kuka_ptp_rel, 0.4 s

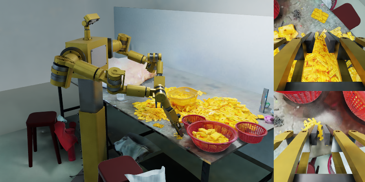R joints -17 76 27 -22 74 58 -26, 687 -153 23, 32 32 -89, 70 -72 -1, 12. L joints 17 75 -19 -82 -69 76 -3, 480 61 100, 13 -44 -89, -96 -28 0, 25. Camera 940 -1675 873, -32 88 -34, 94 34 0

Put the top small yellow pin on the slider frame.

R: PTP_REL {A1 0.91, A2 -1.77, A3 -1.74, A4 -5.02, A5 -0.03, A6 1.77, A7 3.91}
R: GRIP(8.9)
L: GRIP(26.3)
